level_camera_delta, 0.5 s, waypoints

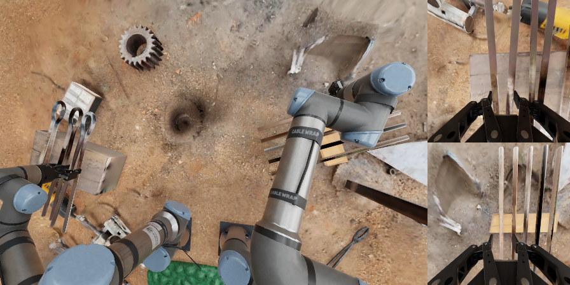R 319 798 139, 0 100 0, 29 0 -96, 48. L -759 760 -121, 0 100 -1, -95 0 31, 54. Camera 956, -16 99 0, 99 16 0

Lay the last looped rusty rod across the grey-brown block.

R500499499500501500499 L501526502501499501460
